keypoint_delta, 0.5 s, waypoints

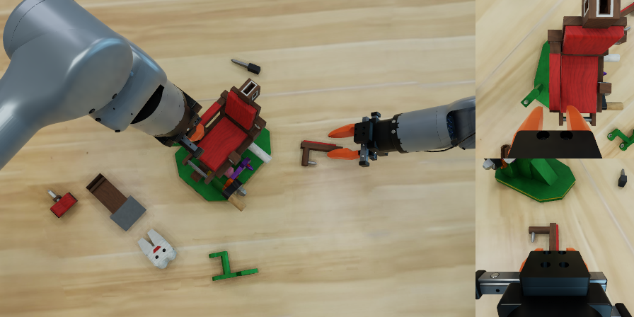R 175 732 255, -70 71 10, 14 0 99, 31. L -72 578 228, 17 97 19, 76 0 -65, 23. Camera 756, 0 95 30, 100 0 0

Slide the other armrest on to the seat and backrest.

R494507500500500495501500504 L499494499504500497497500503
